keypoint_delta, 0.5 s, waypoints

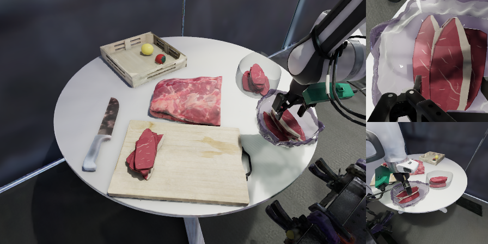R 375 550 580, 0 100 0, -98 0 -22, 80. Camera 606, 2 71 70, 100 -3 0

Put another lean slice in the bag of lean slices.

R486435496495501498504501500
